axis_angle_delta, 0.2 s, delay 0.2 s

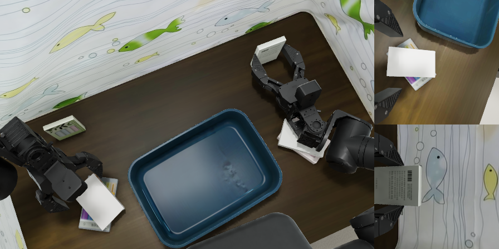R 494 -331 73, 98 1 -18, 1 -100 0, 77. L 318 240 97, -29 -13 -95, -40 91 0, 98. Camera 161 37 1032, 23 -9 -97, -37 -93 0

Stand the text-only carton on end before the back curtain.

right position: 0.0 -0.1 -0.5; rotation: 0.55 -0.21 -0.81 0.3; gripper: 7.2
left position: -0.3 0.0 -0.2; rotation: -0.38 0.44 -0.82 2.5; gripper: 9.9
